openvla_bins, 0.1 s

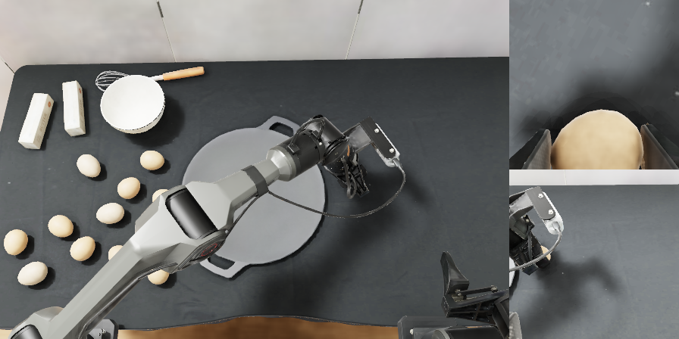R 315 122 598, -1 -58 82, 100 -6 -3, 100. L 189 -7 910, 35 18 92, 48 80 -35, 49. Camera 866, -2 -38 -92

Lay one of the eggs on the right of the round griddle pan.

128 128 128 128 128 128 255 128 128 128 128 128 128 110
